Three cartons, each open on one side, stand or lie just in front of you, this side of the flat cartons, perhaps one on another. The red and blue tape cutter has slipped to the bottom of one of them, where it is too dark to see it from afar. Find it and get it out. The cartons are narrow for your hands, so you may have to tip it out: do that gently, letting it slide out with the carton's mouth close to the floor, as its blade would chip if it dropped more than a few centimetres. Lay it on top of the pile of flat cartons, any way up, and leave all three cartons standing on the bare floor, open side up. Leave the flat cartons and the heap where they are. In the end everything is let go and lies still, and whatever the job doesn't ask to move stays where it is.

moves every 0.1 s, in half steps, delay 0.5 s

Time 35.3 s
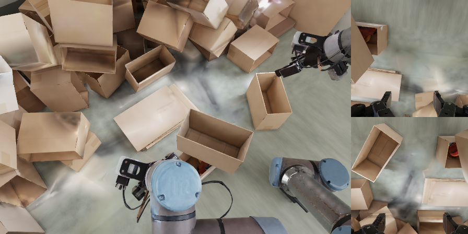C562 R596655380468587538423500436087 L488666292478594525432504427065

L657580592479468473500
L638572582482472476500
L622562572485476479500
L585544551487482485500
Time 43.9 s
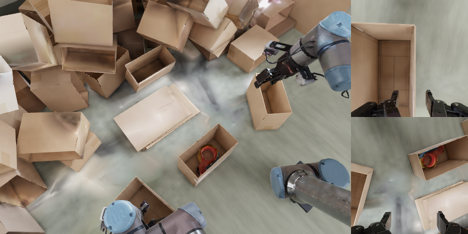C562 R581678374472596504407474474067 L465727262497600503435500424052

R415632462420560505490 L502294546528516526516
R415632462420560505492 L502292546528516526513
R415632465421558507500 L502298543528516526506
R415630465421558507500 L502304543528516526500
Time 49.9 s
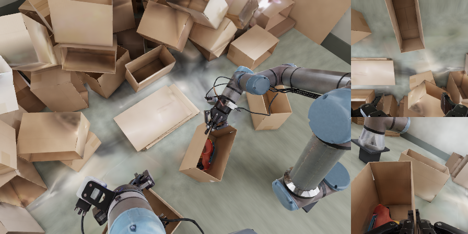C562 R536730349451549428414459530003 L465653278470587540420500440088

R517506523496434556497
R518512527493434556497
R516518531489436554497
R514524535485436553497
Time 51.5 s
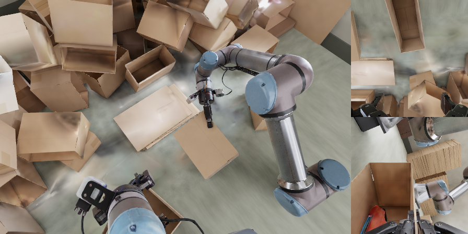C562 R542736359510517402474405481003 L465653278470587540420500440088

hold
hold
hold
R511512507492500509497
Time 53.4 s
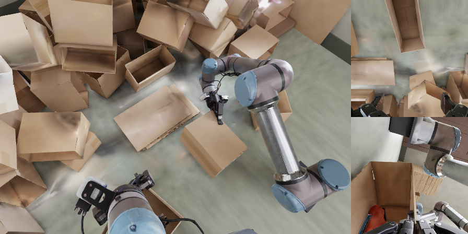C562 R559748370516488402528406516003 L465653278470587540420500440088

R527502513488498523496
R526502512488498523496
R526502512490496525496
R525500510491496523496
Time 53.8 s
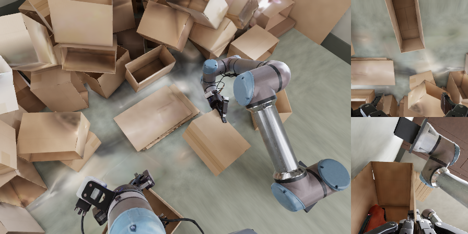C562 R564749372520483403541412524003 L465653278470587540420500440088

R525500510492496525496
R525498508494496524496
R518498503494496524496
R513500500494496524496
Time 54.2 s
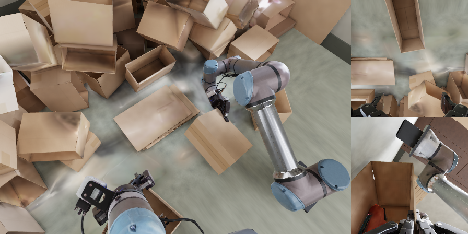C562 R567749374523481404549418528003 L465653278470587540420500440088

R487500482496498517496
R463498466496498511496
R441498450498500507496
R426496442
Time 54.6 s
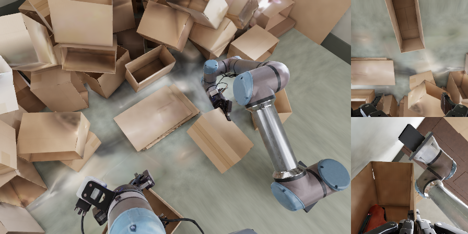C562 R569750375526480406557424532003 L465653278470587540420500440088

R418496436
R416498433
R413498432
R412498431
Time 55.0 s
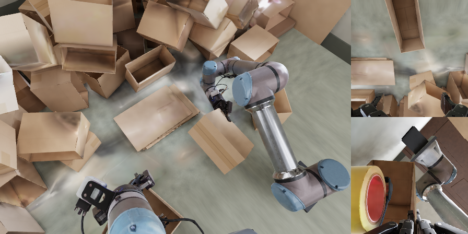C562 R567750372528480406561428534004 L465653278470587540420500440088

R413496432
R413498432
R434498448
R456500464
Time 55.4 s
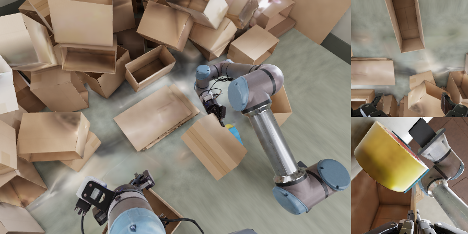C562 R558750365528480406562429534003 L465653278470587540420500440088

R476500478
R488500489
R496500495
hold
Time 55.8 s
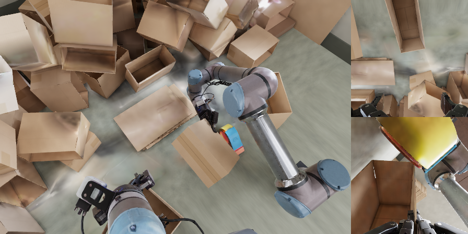C562 R546749356528480406562429533003 L465653278470587540420500440088

R504500505
R504500505
R505500506
R504500505
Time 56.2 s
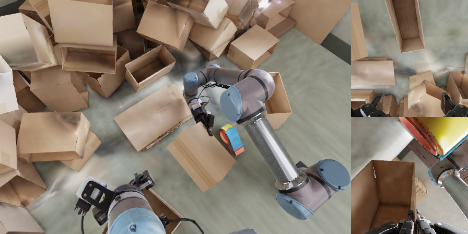C562 R544749354528480406562429534003 L465653278470587540420500440088

R504500505
R501500502
hold
hold
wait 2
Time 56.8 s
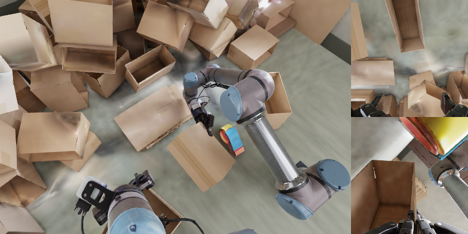C562 R544749354528480406562429534003 L465653278470587540420500440088

R499476496506500495496
R498452494512500490496
R493438485529504475496
R489432478544506462496
R481442469556508449496
R476454460563510441496
R468470454567512434496
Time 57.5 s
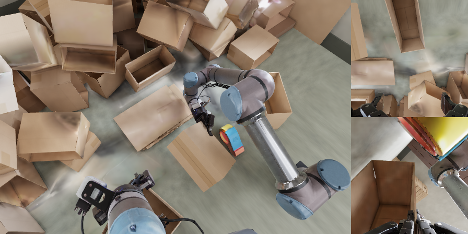C562 R544748354528480406561428533003 L465653278470587540420500440088

R462484446571512432496
R455466441571512429496
R449442438571512429496
R443422433569512427496
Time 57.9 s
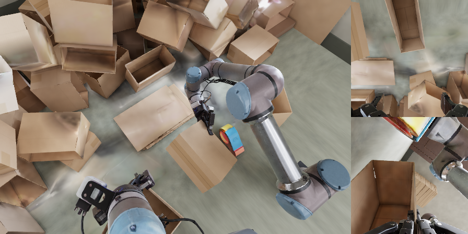C562 R543741351524494403548414517003 L465653278470587540420500440088

R439410431569512427496
R433416428568512426496
R429424426568512426496
R426444426567512424496
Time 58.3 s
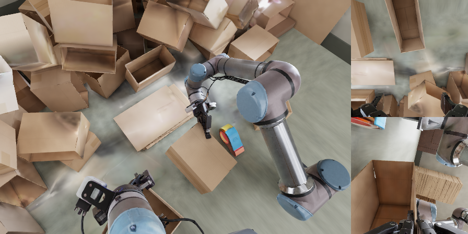C562 R538738345521516404521403488003 L465653278470587540420500440088

R423458426567512424496
R420482429566512423496
R419500430566512423496
R419524433563512423496
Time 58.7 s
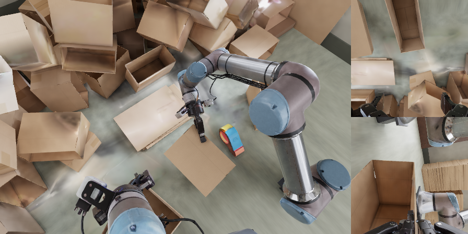C562 R530728336525536410490409461003 L465653278470587540420500440088

R420544434561512421496
R421566439561512421496
R424582442559510421496
R437592451551510430496
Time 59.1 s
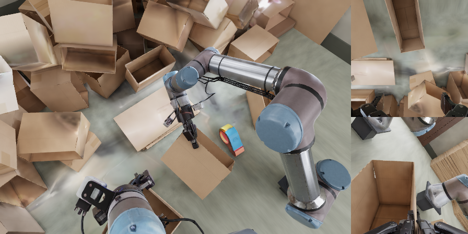C562 R521724328536549421460431439003 L465653278470587540420500440088

R446598459543508439496
R464590473530506458496
R477582483519504473496
R488558489511502485496
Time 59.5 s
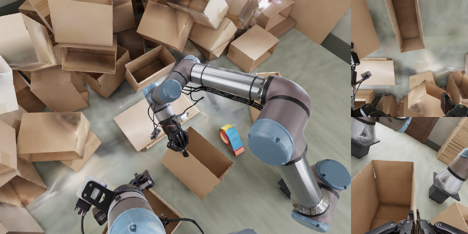C562 R511730320549554432439465428003 L465653278470587540420500440088

R493538495505500493496
R497520497
R499510498
R499506498
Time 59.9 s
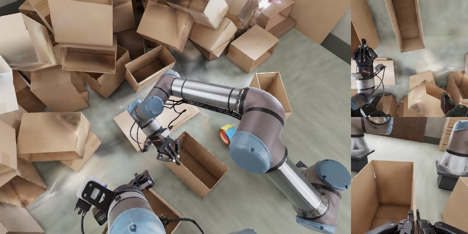C562 R505741316560552439432492427003 L465653278470587540420500440088

R498504501
hold
hold
hold
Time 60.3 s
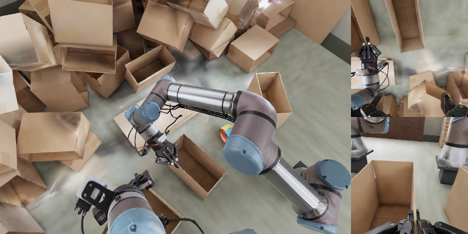C562 R505745315561551440432496427003 L465653278470587540420500440088

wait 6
R501504502500500500540
R501504502500500500540
R501504502500500500540
R501502502500500500540
R500502500500500500532
R500500500500500500517
hold
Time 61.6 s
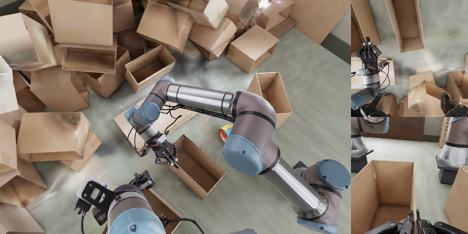C562 R505745315561551440432496427008 L465653278470587540420500440088

hold
hold
hold
hold
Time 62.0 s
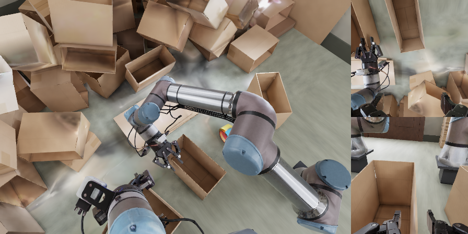C562 R505745315561551440432496427043 L465653278470587540420500440088

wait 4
R489472512
R477446522
R492426543507502505500
R511418562513504510500
R563436580527508519514
R609450596539512530514
R646474606547516536522
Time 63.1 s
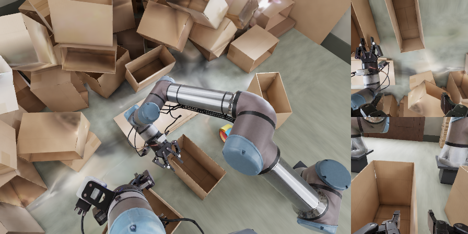C562 R504743316561551440432496427045 L465653278470587540420500440088

R669488611552518539522
R681496613555518540521
R688498612556518541517
R690508614556518541522
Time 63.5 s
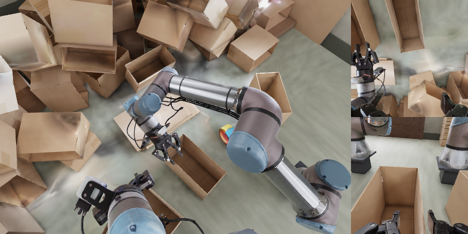C562 R507736323558558442430498428045 L465653278470587540420500440088

R690516614558518543519
R684542611558520543514
R678564606559520544511
R663590598558520543500
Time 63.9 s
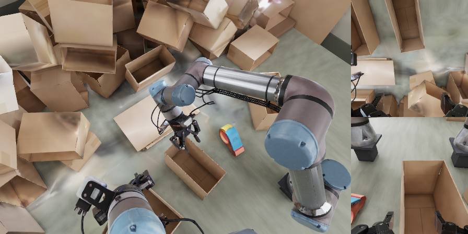C562 R527734337542578453426501433068 L465653278470587540420500440088

R652608591556518541500
R629608577550516536500
R610602564544514530500
R576572543531510521500
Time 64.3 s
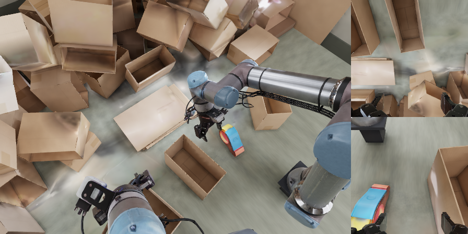C562 R550738351524593471420502440087 L465653278470587540420500440088

R548544525520506514500
R525522513511504507500
R511508507505502503500
R505502503
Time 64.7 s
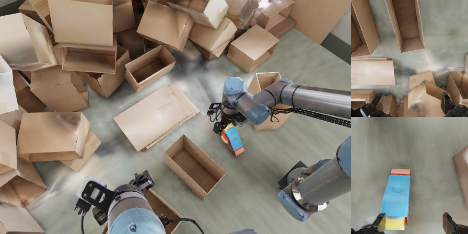C562 R568752363505600493415500447087 L465653278470587540420500440088

hold
hold
hold
hold
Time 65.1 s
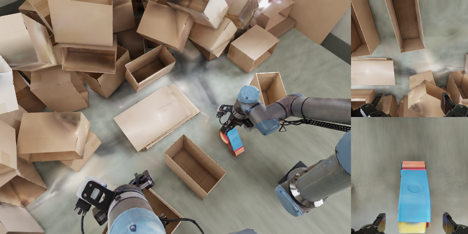C562 R573756365501600499414500448087 L465653278470587540420500440088

hold
hold
hold
R503520492
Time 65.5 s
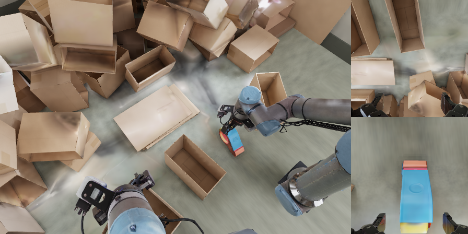C562 R573757366500600500414500449087 L465653278470587540420500440088

R505540485500504500500
R505560485
R505576485
R504574489
R502566493
R502548496500500500460
R500532497500500500460
R500518497500500500460
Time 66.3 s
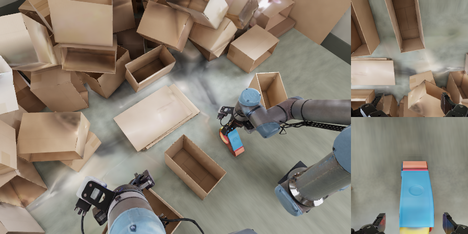C562 R574761364500600500414500450087 L465653278470587540420500440088

R502510499
R502506499500500500460
R502504499500500500460
R503504497500500500460
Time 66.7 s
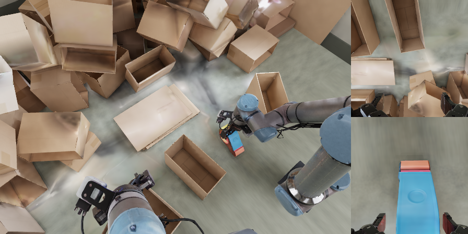C562 R574768364500600500413500450087 L465653278470587540420500440088

R502504496497500500460
R502504496497500500460
R503504497
R503504497
